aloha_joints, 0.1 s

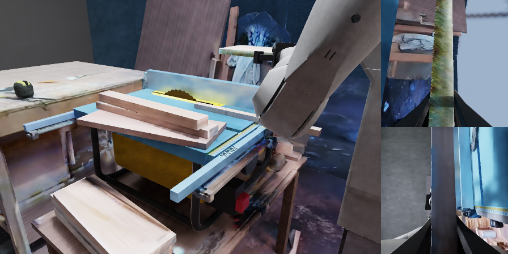R joints 4 -92 50 102 -129 -24 60, 371 -383 476, 48 87 -5, -1 -5 -100, 26. L joints 20 20 -70 -103 113 -21 -5, 446 -239 476, 67 -74 -5, 1 -6 100, 26. Camera -21 783 617, 61 -70 -37, -75 -66 0
[0.352, 0.349, -1.215, -1.796, 1.978, -0.374, -0.084, 0.29, 0.078, -1.603, 0.871, 1.772, -2.243, -0.411, 1.041, 0.29]

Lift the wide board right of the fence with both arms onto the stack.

[0.353, 0.367, -1.202, -1.817, 1.989, -0.364, -0.089, 0.00, 0.071, -1.605, 0.863, 1.794, -2.256, -0.405, 1.012, 0.00]
